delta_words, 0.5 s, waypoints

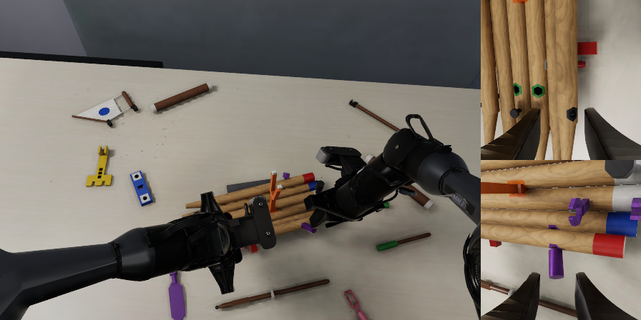R 154 646 294, -43 90 -4, 89 43 17, 26. L -27 647 254, 10 93 36, 23 33 -91, 32. Camera 734, 0 83 55, 100 0 0

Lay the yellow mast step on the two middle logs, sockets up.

R up 71 near 31 tipaway 31 ccw 2 tipright 24 open 1 L left 112 up 10 away 74 tipaway 1 ccw 28 tipright 19 open 6
